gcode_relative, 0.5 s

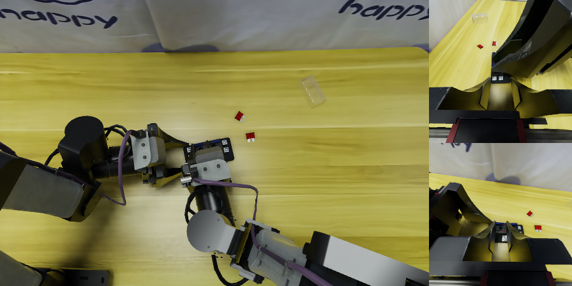R 272 49 44, 96 26 -13, 26 -97 0, 25. L 256 81 18, 20 -95 -24, -98 -21 0, 50. Camera 143 11 629, 23 2 -97, 3 -100 -1

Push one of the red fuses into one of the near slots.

T1 G91 G1 X64.3 Y-24.2 Z19.2 A-2.7 B5.3 C-2.7 S32.9
T2 G91 G1 X0.9 Y-1.4 Z2.1 A-0.4 B-0.4 C-0.8 S34.8
